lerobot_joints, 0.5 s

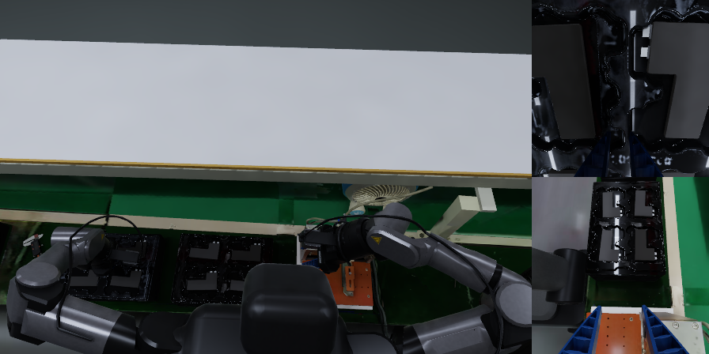R joints -95 -96 81 -133 52 -51 46, 251 -101 345, -6 58 -81, 100 4 -4, 39. L joints -55 94 -94 -87 -74 -41 1, 255 521 91, 0 0 -100, -100 0 0, 17. Camera 8 10 1363, 42 1 -91, 5 -100 1
{"right_j1.pos": -94.6, "right_j2.pos": -96.5, "right_j3.pos": 80.8, "right_j4.pos": -133.1, "right_j5.pos": 52.0, "right_j6.pos": -51.2, "right_j7.pos": 46.3, "right_grip.pos": 39, "left_j1.pos": -54.6, "left_j2.pos": 94.1, "left_j3.pos": -93.6, "left_j4.pos": -87.4, "left_j5.pos": -73.6, "left_j6.pos": -41.1, "left_j7.pos": 1.1, "left_grip.pos": 17}

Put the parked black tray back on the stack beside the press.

{"right_j1.pos": -94.6, "right_j2.pos": -96.5, "right_j3.pos": 80.8, "right_j4.pos": -133.1, "right_j5.pos": 52.0, "right_j6.pos": -51.2, "right_j7.pos": 46.3, "right_grip.pos": 39, "left_j1.pos": -57.0, "left_j2.pos": 98.3, "left_j3.pos": -93.0, "left_j4.pos": -92.8, "left_j5.pos": -75.4, "left_j6.pos": -43.5, "left_j7.pos": -1.7, "left_grip.pos": 0}
